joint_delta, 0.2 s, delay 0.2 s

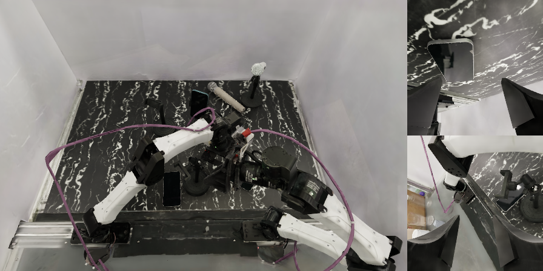R joints 53 34 51 -33 -14 33, 93 -81 315, 37 89 -28, 68 -46 -57, 52. L joints -56 146 138 -71 5 -113, 269 -178 71, 3 -22 -98, 83 -53 15, 89. Camera -177 -42 939, 54 -3 -84, -2 -100 2

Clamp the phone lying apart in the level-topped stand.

R500505483527518501501 L494510501450515497501
